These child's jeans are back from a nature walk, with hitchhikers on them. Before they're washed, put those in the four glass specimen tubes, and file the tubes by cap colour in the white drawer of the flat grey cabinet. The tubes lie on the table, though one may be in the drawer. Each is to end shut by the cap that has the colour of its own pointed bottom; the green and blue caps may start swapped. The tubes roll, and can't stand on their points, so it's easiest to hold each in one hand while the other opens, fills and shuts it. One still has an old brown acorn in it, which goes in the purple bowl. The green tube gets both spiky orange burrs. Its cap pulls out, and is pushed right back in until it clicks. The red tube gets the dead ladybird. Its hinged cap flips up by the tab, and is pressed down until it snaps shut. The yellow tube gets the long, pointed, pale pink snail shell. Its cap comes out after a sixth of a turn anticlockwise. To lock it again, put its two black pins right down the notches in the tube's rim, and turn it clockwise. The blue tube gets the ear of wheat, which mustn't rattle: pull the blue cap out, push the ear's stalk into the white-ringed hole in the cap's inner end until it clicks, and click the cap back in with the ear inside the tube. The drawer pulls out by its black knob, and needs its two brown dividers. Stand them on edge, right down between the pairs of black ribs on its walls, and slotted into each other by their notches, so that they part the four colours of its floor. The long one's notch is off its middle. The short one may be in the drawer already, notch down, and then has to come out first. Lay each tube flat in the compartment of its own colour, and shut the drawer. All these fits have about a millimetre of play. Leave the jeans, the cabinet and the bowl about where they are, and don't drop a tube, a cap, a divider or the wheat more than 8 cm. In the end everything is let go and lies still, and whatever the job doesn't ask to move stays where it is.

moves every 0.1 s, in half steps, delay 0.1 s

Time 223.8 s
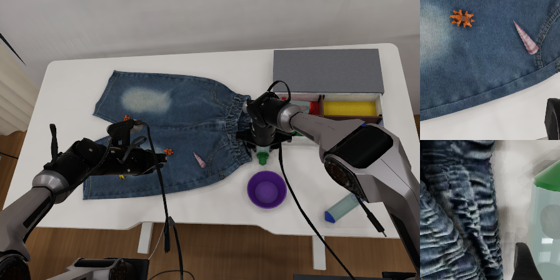C564 R511712339500600500600500492035 L446675316536589528593464496000

R500500498500500500467
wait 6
R502476498
R502454498
R502438498
R498430500
R502432492494514506490
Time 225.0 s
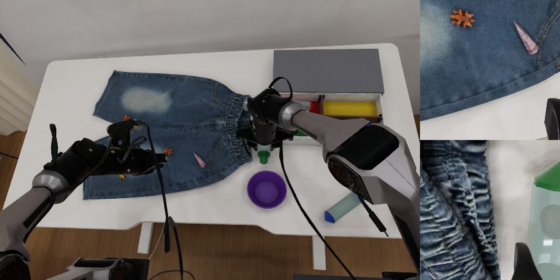C564 R511705337500600499600499492035 L446675316536589528593464496000

R503434484489526513490
R505442478483536519490
R507450474479540521490
R509458474475542521490
R505460472475542523490
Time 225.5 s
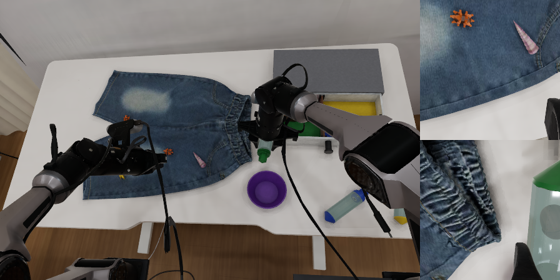C564 R512696332489599488595507469035 L446675316536589528593464496000

R501460472475542523490
R499462474477542523490
R497464480479536521490 L529492511500500492514
R497468484481532519490 L557486519499498486510
R495470488483528519490 L580478530499496480500
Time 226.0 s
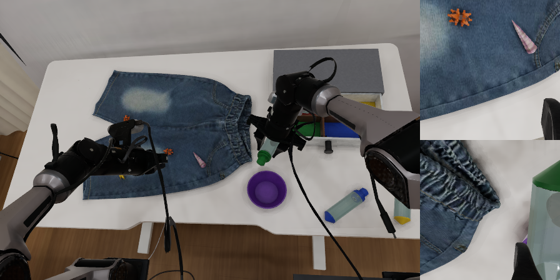C564 R512691327472594479583512445035 L451675317539588526592460495011

R496476492489520513490 L560478529501494484500
R496476494489520513490 L561476527501492482508
R496474494489522515490 L571476524499494480508
R496472494487526517490 L585472526499494478505
R496476498491520513490 L561476521499494484500
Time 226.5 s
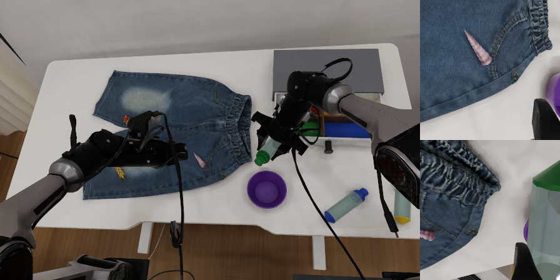C564 R512688325464590476574512434035 L464672320548584526587450499018

R496476500491522513490 L563476517497494482509
R496476500489524515490 L573476514497494480509
R496474500487528517490 L589472513495494478505
R494478506491522515490 L567476513497494484500
R494478508493522514490 L567476509495494484509
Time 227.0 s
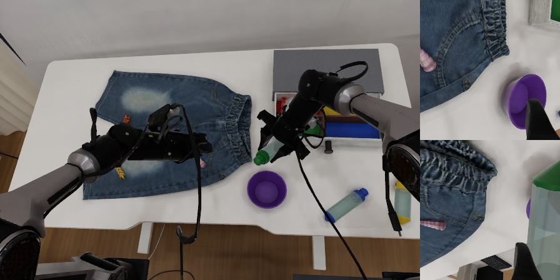C564 R512685323453585474562511423035 L479669322558578525580440505029

R494478508493524514490 L572476504493494482509
R494476508491528515490 L582474502491494480505
R497478510493524512490 L566476503493494482500
R497480512495522512490 L558486503495496486506
R497482512495520510490 L552494505497498490506
